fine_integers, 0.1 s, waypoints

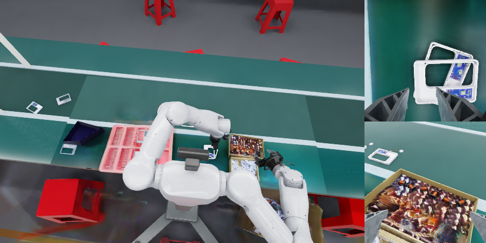R 254 -410 179, 75 28 -59, 36 -93 1, 82. L 318 -138 81, 0 0 -100, -100 -6 0, 27. Camera -152 30 1266, 46 3 -89, 10 -99 2
25397,-40999,17886,-26273,-5024,-13291,8180,31836,-13752,8104,22824,-21580,-42,2700

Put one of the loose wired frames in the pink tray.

25398,-40999,17886,-26273,-5024,-13291,8180,32115,-13540,7144,22806,-21724,22,2826
